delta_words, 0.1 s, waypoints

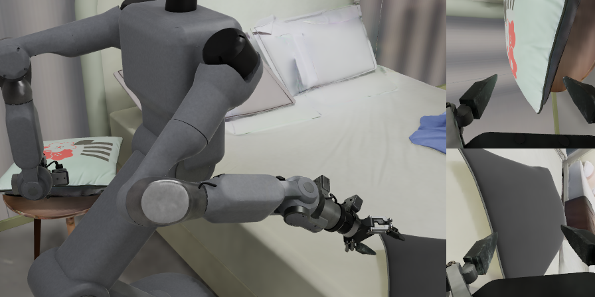R 402 827 1090, 81 57 15, 58 -74 -34, 88. L -589 915 1597, -21 41 89, 9 91 -40, 87. Camera 999, 0 46 89, 100 0 0

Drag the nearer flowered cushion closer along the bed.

R left 18 down 47 near 1 tipnear 10 tipright 8 L right 1 tipaway 0 open 1
